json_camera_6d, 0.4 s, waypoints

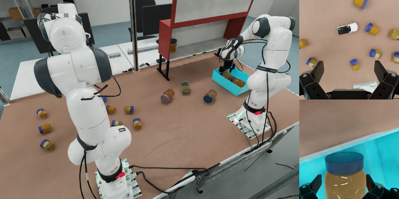R 768 -256 1574, 14 73 67, 97 -24 5, 88. L -423 -193 974, -5 77 63, 98 -9 19, 88. Camera 950, 1 -73 -69
{"right": {"position": [0.768, -0.256, 1.574], "rotation": [-0.196, -0.638, 0.745, 0.970, -0.237, 0.053], "gripper": 0.088}, "left": {"position": [-0.423, -0.193, 0.974], "rotation": [-0.200, -0.628, 0.752, 0.979, -0.089, 0.186], "gripper": 0.088}}

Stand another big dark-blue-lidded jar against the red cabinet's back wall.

{"right": {"position": [0.774, -0.248, 1.593], "rotation": [-0.208, -0.644, 0.736, 0.965, -0.256, 0.048], "gripper": 0.088}, "left": {"position": [-0.423, -0.193, 0.974], "rotation": [-0.200, -0.628, 0.752, 0.979, -0.089, 0.186], "gripper": 0.088}}
